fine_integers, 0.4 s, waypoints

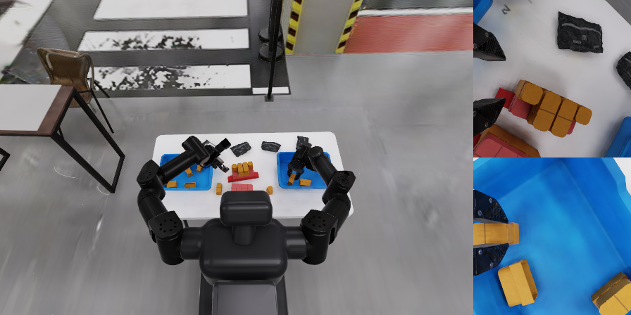R 500 -303 62, 0 -1 -100, -51 -86 1, 25. L 535 97 130, 22 -34 -91, -83 -55 1, 47. Camera -197 2 1437, 52 2 -86, 0 -100 -2
49972,-30339,6208,30228,-8314,37,2508,53507,9694,13002,25462,-13664,5384,4738

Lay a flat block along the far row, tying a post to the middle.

50978,-28342,11208,29852,-9754,83,0,53517,12694,12502,27018,-11008,5627,4640
